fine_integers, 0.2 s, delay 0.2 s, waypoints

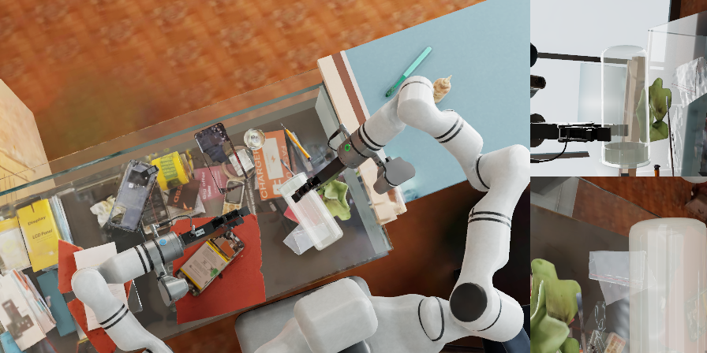R 314 -54 93, -15 62 -77, -16 75 64, 62. L 314 97 88, 10 -95 -28, -8 28 -96, 62. Camera 157 100 1252, 19 -7 -98, -35 -94 0
31431,-5419,9289,3173,-28562,-10279,6191,31427,9701,8834,-1875,24848,-18602,6200

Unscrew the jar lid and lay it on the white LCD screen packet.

31084,-3846,8667,3421,-28228,-10872,3835,31454,9665,8825,-1768,24893,-18564,6200
